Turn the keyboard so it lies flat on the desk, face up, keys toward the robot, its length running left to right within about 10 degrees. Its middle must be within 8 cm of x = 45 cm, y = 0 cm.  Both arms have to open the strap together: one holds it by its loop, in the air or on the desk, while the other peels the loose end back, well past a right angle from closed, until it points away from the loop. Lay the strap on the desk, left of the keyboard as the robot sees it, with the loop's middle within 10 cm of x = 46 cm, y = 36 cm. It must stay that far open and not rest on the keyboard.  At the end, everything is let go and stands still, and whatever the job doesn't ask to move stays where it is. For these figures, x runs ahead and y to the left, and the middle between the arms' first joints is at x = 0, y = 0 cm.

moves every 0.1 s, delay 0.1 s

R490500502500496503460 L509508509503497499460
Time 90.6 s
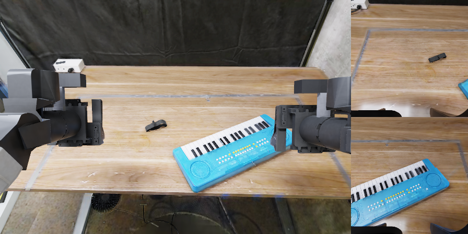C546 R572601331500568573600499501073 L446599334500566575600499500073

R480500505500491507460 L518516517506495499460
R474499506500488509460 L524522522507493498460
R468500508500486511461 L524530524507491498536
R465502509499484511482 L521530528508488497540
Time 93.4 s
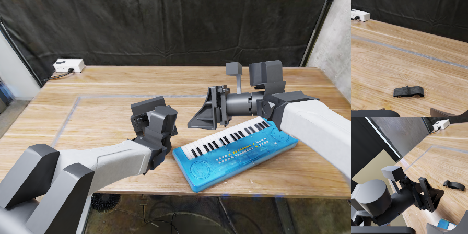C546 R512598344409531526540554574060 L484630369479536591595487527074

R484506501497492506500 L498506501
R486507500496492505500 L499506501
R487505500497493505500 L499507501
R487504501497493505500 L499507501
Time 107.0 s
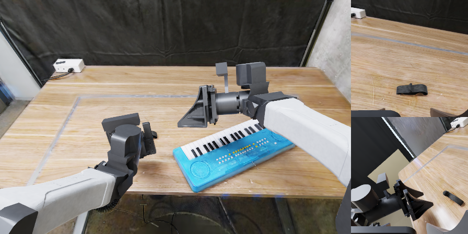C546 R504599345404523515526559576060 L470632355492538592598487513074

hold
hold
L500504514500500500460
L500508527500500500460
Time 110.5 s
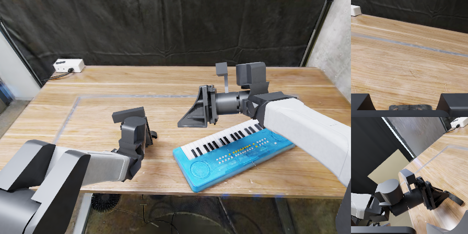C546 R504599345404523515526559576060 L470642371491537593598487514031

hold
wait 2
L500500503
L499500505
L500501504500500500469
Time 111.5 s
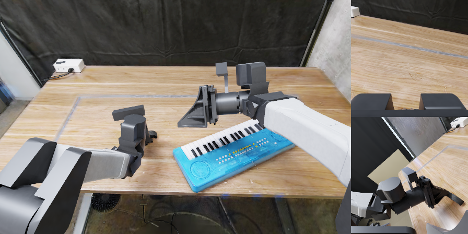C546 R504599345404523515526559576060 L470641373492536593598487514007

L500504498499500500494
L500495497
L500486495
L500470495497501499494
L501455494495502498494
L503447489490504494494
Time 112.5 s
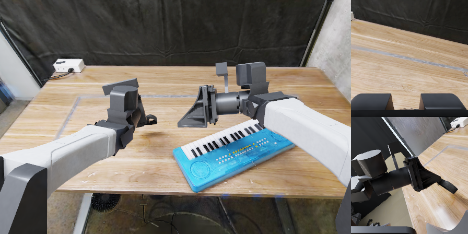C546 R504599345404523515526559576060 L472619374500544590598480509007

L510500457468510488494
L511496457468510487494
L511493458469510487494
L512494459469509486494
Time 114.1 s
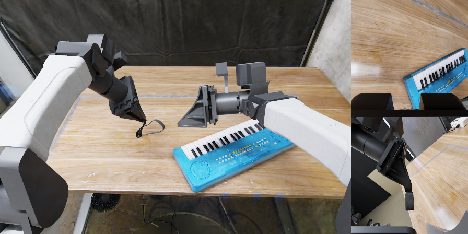C546 R504599345404523515526559576060 L479604353543583535587451510007

L502502493497500500494
L501502493497500500494
L501502494497500500494
L501502494497500500494
L501502494497500500494
L501502494497500500494
L501502494497500500494
L501502494
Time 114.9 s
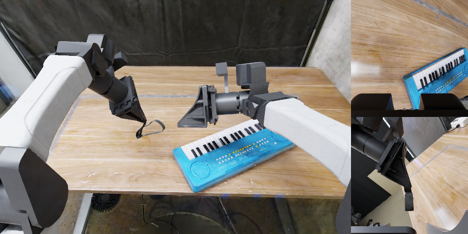C546 R504599345404523515526559576060 L479604352543583534587451510007

L501502495
L502502496
L502501497
L501501497
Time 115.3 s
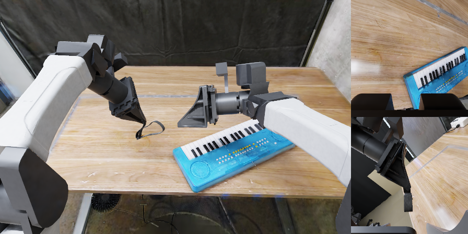C546 R504599345404523515526559576060 L479604352543584533587451511007

L501501497
L501501498
L502501498
L502501498
L501501498
L501501498
R486503502 L501501498
R472505503 L502501498
R459508506 L502501498
R454512510 L501501498
R462514516 L501501498
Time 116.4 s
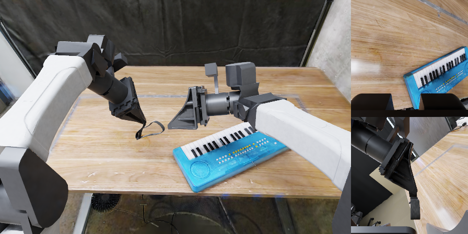C546 R496599343403523512523559577060 L479604351543584533587451511007

R473513520500504500500 L501501498
R483508520501504500500 L501501498
R490503519502504501500 L501501498
R494501517502504501460 L501501498
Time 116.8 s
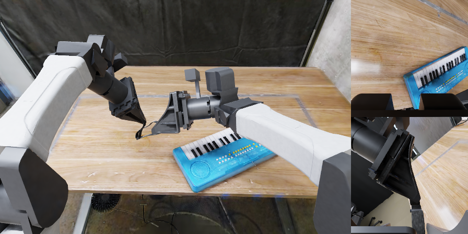C546 R487603343404524510523560576060 L479604351543584533587451511007

R496502515502503501460 L501501498
R497504514501503500460 L500501498
R496501509501500501474
R495499507501499502484 L499501502
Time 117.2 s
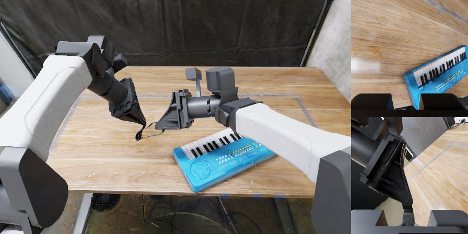C546 R488604346404525515527560575016 L479605351544584532586451511007

R495499507502499502484 L499501502
R495499507502499502484
R496500507501502504490 L498501503498498497494
R497501506500504506490 L497501504496496494494
R499503505498507510490 L496502505491493490494
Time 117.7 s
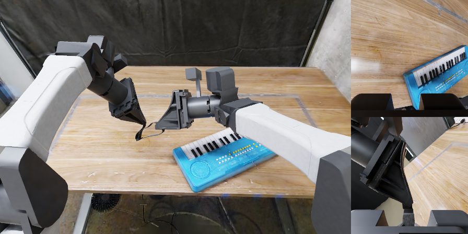C546 R488604346404525515527560575016 L479605351544584532586451511007

R501503503497510511490 L495502506487490486494
R503501503497513513490 L494500507486488483494
R503497503498514514490 L494496508487487482494
R503494503499514514490 L494494508488486483494
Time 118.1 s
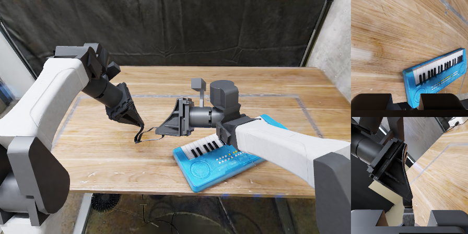C546 R488608345404518521527566570016 L477608351550583525580445524007

R503492504499515513490 L494493508488486483494
R503493504499516513490 L494495507487486484494
R503494503498517513490 L494497506486485484494
R503495503498517513490 L494499506485485484494
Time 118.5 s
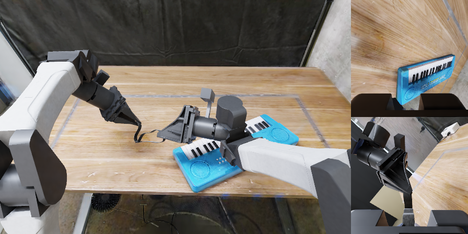C546 R489609343406509532528572563016 L475608353559578521566439543007

R503496502497517513490 L494501505485484484494
R503497502497518513490 L494503504484484484494
R503497502496519512490 L495505503483483484494
R504495504497519512490 L495503504484483485494
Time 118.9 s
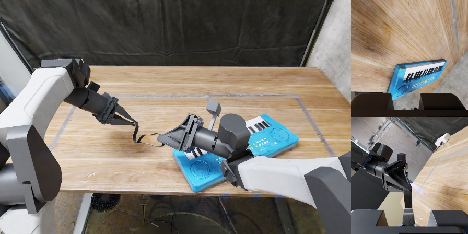C546 R489610340412500547529578555016 L472610353567572519548439564007

R505494505498520511490 L495502504485483486494
R506491506499521511490 L494501504486483487495
R506490506499522511490 L493499503486482488495
R506487506500522512490 L493497502487482489495
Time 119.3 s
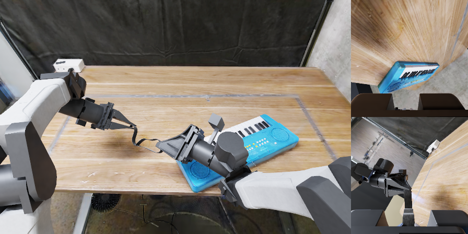C546 R489614337420499559532584545016 L471614353573566517528448581006

R506485506501523512490 L493494501487481490495
R506482507502523512490 L494491500488481492495
R507481507502524512490 L495490499488481492495
R508481508502525511490 L496490498488481492495
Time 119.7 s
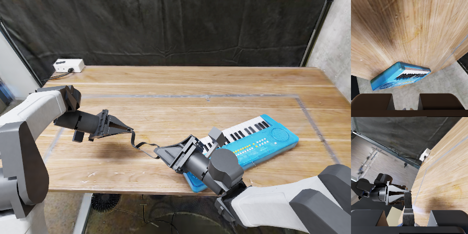C546 R487616335430498571534587535016 L468618352575563521507461592006

R509482508501525511490 L496491497487482492495
R509483508501525510490 L498492496486482493495
R509483508500526510490 L499492495486482493495
R511484510501521508490 L501491494490487494495
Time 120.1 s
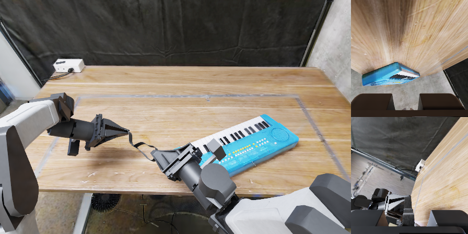C546 R486615333441497581535589529016 L466619352575561526489473596006

R511485510501521508490 L502491493490487495495
R509486508500520508490 L503492492489487495495
R509487508500518508490 L504493491490490496495
R509488509500520508490 L503493490489489496495
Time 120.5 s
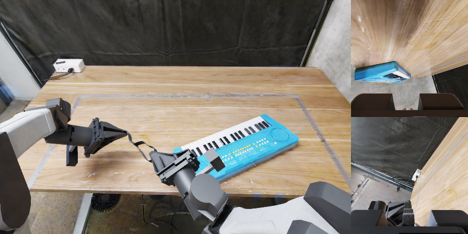C546 R485614331455496589536590522016 L464620351573561531471487595006

R506488507499520507490 L503494489488487496495
R506488509500517507490 L503493490491490497495
R507488512500514506490 L503492493494494499495
R507490514501509505490 L503492495497498499495
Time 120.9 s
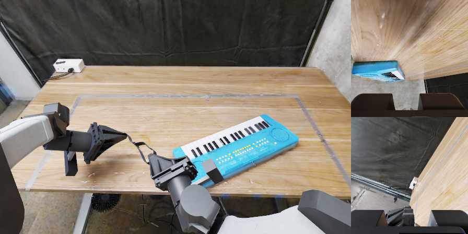C546 R485613329467496594536592517016 L464620349571562533459498591006

R507492513501508504490 L504494495
R506492512501507504490 L504494494
R506493512501507504490 L504494494
R506493512501507504490 L504494494
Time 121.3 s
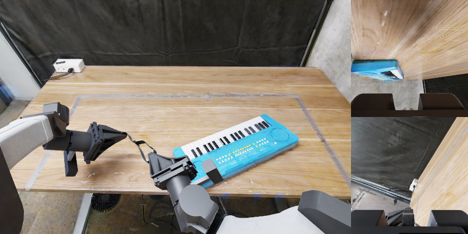C546 R485613330468496595536592516016 L464619349571562533458500591006

R506492512501507504490 L504494494
R506493512501507504490 L504494494
R506493512501507504490 L504494494
R506493512501507504490 L504494494
R506493512501506504490 L503495494
R506493512501506504490 L503495494
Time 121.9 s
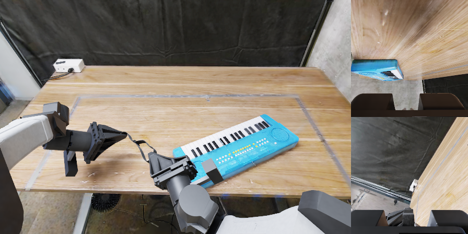C546 R486612330469495595536592516016 L464619349571562533458500591006

R505495510501505503490 L504497495
R505497509500505502490 L504499495
R505498509500505502490 L504500495
R505498509500505502490 L504500495
R504498509500504502490 L504500495
R504498509500504502490 L504500495
R504497509500504502490 L504499495
R504498509500504502490 L503499496
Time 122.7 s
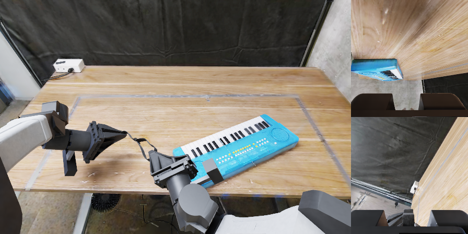C546 R486612330470495595535592516016 L464618349570562534457499590006

R504498509500504501490 L503499497
R504498509500504501490 L503499497
R504498508500504501490 L503499497
R504498508500504501490 L503499497
R504498509500504501490 L503499497
R503498508500504501490 L503499497
R503498508500503501490 L502498498
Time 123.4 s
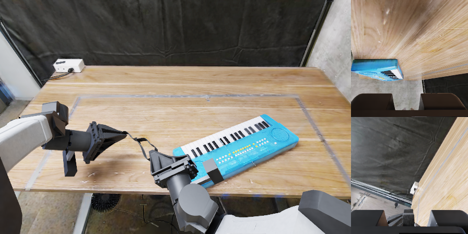C546 R486612331471495596535592516016 L464618349571562534457499591006

R503498508500503501490 L502498498
R502498507 L502498499
R502498507 L502498499
R502498507 L502498499
R502498507501502501536 L502498499
R502498507501502501536 L502498499
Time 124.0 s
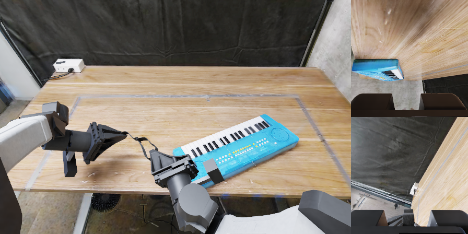C546 R487611331472495596535593515016 L464618348571563533458500591006

R501498507500502501533 L501498500
R499501504500501500512 L496499506503499501495
R498503501 L492500509504497502495
R497504501 L491500510504497502495
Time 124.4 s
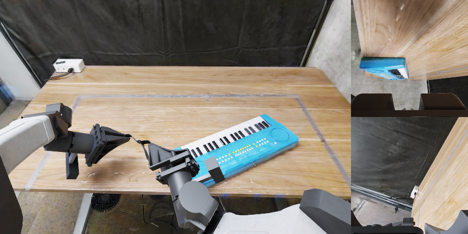C546 R488610333475494597534593515053 L467618345573562529461503592006

R497504500 L491500510504497502495
R497504500 L491499512504497502495
R501506486 L491499512504497502495
R505507471 L491499512504497502495
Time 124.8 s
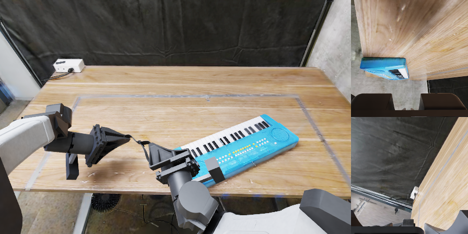C546 R488610333476494597534593515052 L467618345573562529461504592006

R510508458 L491499512504497502495
R507503464 L490499512504497502495
R517497473499496497500 L491499511504497502495
R528497478497495492500 L493500510503497502495
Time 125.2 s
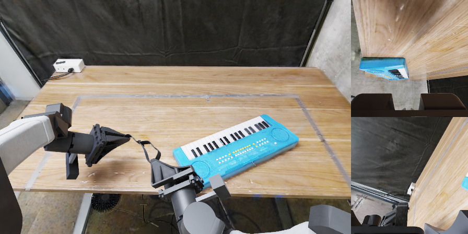C546 R490613322474496597536592513052 L467618345573562529461503592006

R530502481496495490500 L494500509503498502495
R525508489494493487500 L480504512501496503495
R519521497491491482500 L465507515499494505495
R521530500488489478500 L453510518498492507495
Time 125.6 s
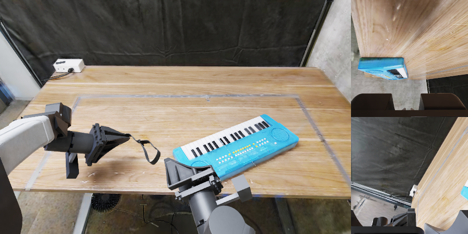C546 R499606319474495596535592514052 L467618346573562530461501592006

R514531496489490481500 L460514516497493506495
R512532493489488481500 L462521512494494507495
R512534493488487480500 L461524511492494507495
R519531495487487479500 L454524514492494508495
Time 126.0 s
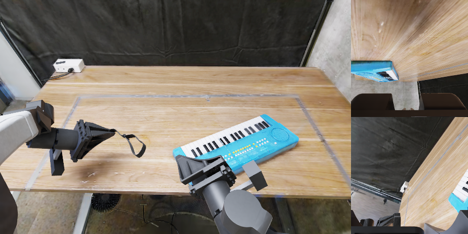C546 R507608321470507595548587509052 L455617350568564535454500589006

R513524494490489484500 L461521511494494507495
R510521493489488484500 L459522510494494507495
R510518494489487484500 L459523509493494507495
R517515497489487483500 L452524513493494508495
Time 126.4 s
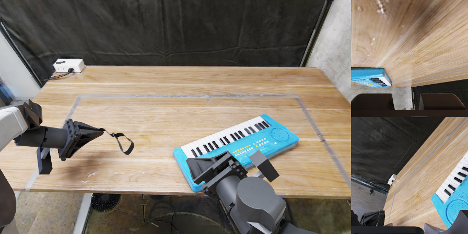C546 R514612322467518593558581505052 L445620353563568537450500586006

R511511495492489487500 L460523510494495507495
R510513493491487487500 L459523508493494507495
R511516492489486486500 L458524508492494506495
R519514496489487484500 L452525511492493507495
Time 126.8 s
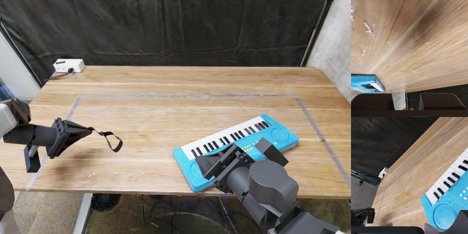C546 R521614324465530589568573502052 L433622356558573537445500584006

R512510494492489488500 L460524509493494506495
R510509492492487488500 L459525506492494506495
R512511491490487488500 L458525507492494506495
R520510495489487486500 L451526510492493507495
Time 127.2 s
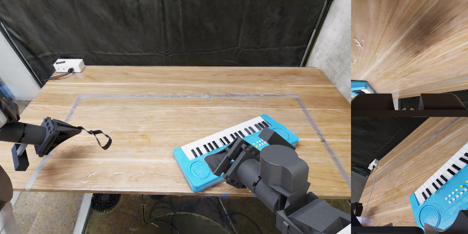C546 R527615325464540584576565501052 L423625359553576538441501581006

R513509495491489489500 L460525506493494506495
R512514493490488488500 L459528504492494506495
R513518492488487487500 L459530504491494506495
R520517495487487486500 L453532509491494507495
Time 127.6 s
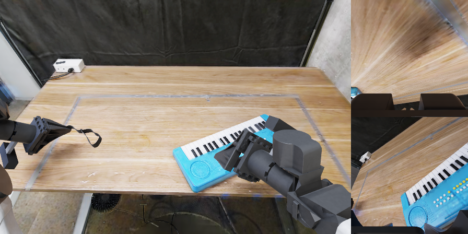C546 R534614327464549580582557502052 L412627362547580538437500578006

R514513495490489490500 L461530505492494505495
R513512493491488489500 L469540500492495504495
R515513492489488488500 L478550497492496502495
R520512496488488487500 L479559500493497503495
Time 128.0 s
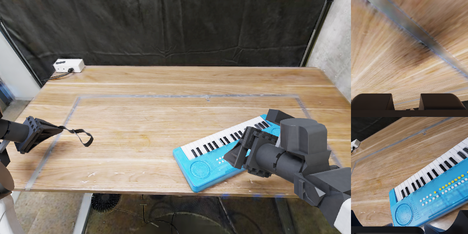C546 R541616327466559574588547503052 L403632365542583537434500575006

R528512499487487484500 L481562500494497502495
R533513498486485482500 L483561499495497502495
R536515497484484480500 L485549498496497502495
R538516495483484479500 L486539499498497503495
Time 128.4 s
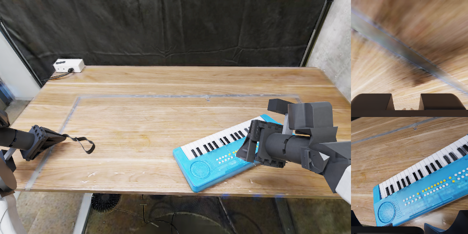C546 R551617331472570565595532506052 L401643365542584534433503574006

R524514491487486485500 L487529500499498503495
R523514490487487486500 L487525499498498503495
R523513491487488487500 L488521499498498503495
R525511496488490487500 L488521499497498502495
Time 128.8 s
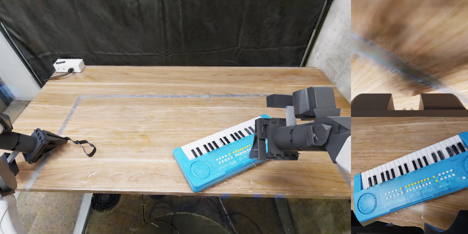C546 R560619331478581554598517513052 L401647365541584535433502574006

R519510497491492490500 L489521498497498502495
R515510495492493492500 L489521498497498502495
R513508495492494493500 L489521498497498502495
R513507499493494493500 L489521498497498502495
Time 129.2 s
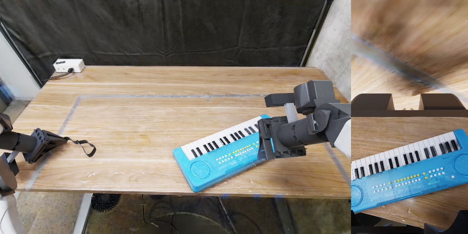C546 R566620331484587547598508518052 L401647365541584536433501574006

R513507500494495494500 L489521497497498502495
R511507499494495495500 L489521497497498502495
R510507498494496495500 L490519497497498501495
R510506499494496496500 L492517497497498501495
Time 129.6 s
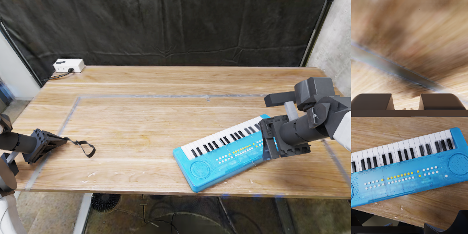C546 R570620332487589544598503521052 L400648366540584536433501574006

R509506500495496496500 L493517498497498501495
R506506500496496498500 L494516498497498501495
R503506499496497499500 L494516498497498501495
R501506499497498500500 L495516497497499500495
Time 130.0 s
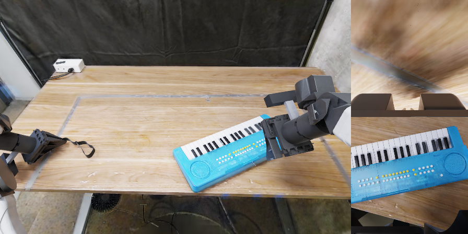C546 R573621332491590542597499523052 L399648366540585536433500574006

R500506499497498500500 L495516497497499500495
R499505500498498500500 L495516497497499500495
R499505500498498501500 L495516497497498500495
R499505500498498501500 L495516497497498500495
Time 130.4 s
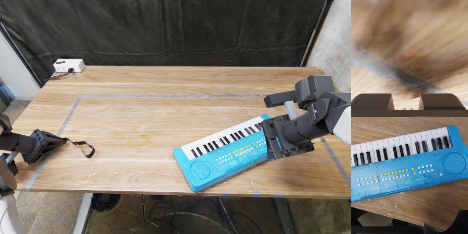C546 R573621332491591541597499524052 L399648366539585536433500574006

R499505500498498501500 L495516497497498500495
R498506500497498501500 L495515497497499500495
R498505500497499501500 L495515497497499500495
R499505500498499501500 L495514497497499500495
R498505500 L495511498
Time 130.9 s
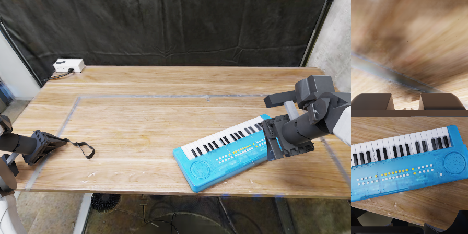C546 R573621331491591541597498524052 L399649365540585535433501574006

R498505500 L495509498
R498505500 L496508499
R498505500498498501500 L496509499
R498505500498498501500 L496508499
R498505500 L495508499
R498505500 L495508499
R498505500 L495508498
R498504500 L496508499
R498502500 L495508499
